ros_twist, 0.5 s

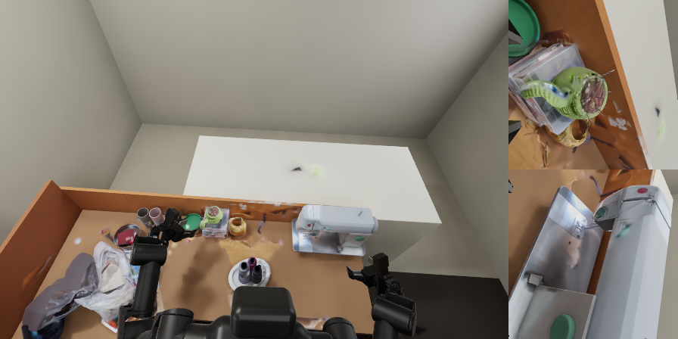R 356 -422 231, 74 33 -59, 40 -91 -1, 107. L 482 336 208, 60 -50 -62, -59 -81 8, 70. Camera -42 23 1329, 63 2 -78, 6 -100 2

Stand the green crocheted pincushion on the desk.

right_twist: {linear: {x: 0.000, y: 0.000, z: 0.000}, angular: {x: 0.00, y: 0.00, z: 0.00}}
right_gripper: {position: 0.107}
left_twist: {linear: {x: 0.036, y: -0.054, z: -0.061}, angular: {x: -0.01, y: -0.01, z: 0.11}}
left_gripper: {position: 0.052}
